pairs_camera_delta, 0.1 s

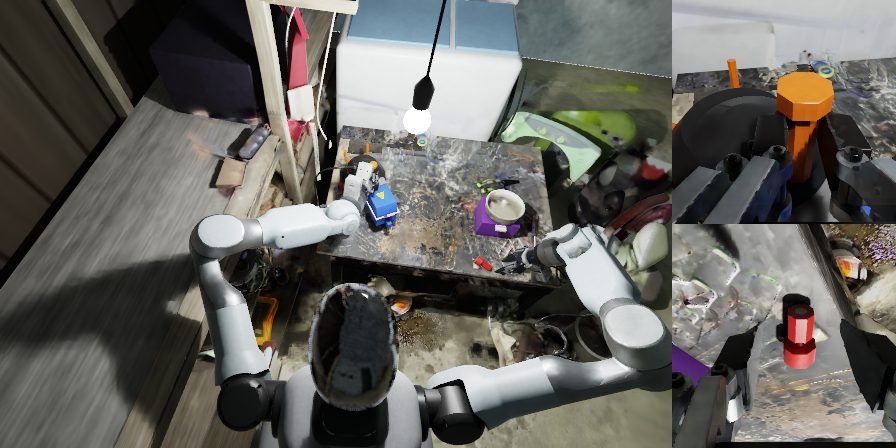R 534 137 1243, -29 27 92, -63 67 -40, 46. L 127 -190 1274, 37 -58 72, 93 30 -23, 16. Camera 1188, -1 -52 -85

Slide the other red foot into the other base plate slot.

R: position x=-4 y=+1 z=+0 rotation rx=-0.2 ry=-0.3 rz=-0.2 grip=-1 | L: position x=+5 y=+1 z=-4 rotation rx=+0.3 ry=+0.8 rz=+0.3 grip=-16
